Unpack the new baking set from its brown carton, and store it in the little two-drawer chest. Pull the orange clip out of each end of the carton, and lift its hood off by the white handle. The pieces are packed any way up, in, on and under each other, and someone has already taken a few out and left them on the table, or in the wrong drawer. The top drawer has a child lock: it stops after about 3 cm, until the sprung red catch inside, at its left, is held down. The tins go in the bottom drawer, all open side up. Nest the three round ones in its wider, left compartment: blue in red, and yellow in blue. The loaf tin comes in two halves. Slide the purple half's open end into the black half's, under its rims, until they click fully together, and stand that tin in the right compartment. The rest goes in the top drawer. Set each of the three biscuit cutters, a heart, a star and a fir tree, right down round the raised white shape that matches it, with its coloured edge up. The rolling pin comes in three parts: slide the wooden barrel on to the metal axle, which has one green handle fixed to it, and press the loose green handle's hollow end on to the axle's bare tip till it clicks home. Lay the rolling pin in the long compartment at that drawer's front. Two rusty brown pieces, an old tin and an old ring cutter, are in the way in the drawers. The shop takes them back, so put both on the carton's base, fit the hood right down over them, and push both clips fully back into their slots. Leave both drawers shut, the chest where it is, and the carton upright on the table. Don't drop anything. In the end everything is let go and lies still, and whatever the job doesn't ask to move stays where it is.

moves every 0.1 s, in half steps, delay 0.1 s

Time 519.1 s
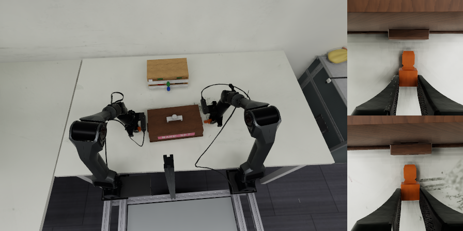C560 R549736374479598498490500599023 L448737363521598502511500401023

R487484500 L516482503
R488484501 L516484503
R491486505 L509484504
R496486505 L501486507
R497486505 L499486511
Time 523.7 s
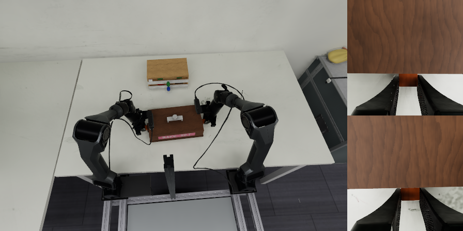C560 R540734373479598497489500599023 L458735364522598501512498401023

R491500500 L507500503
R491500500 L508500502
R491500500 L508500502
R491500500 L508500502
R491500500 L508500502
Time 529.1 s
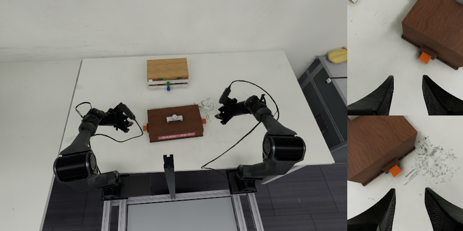C560 R553712372455583532551495586038 L443713364541583537564503423038

hold
hold
hold
hold
hold
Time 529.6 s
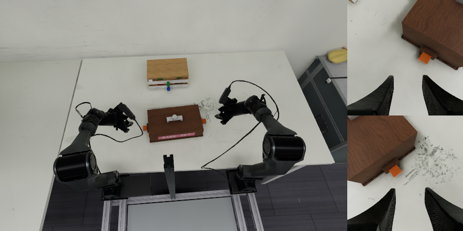C560 R553712372455583532551495586038 L443713364541583537564503423038

done
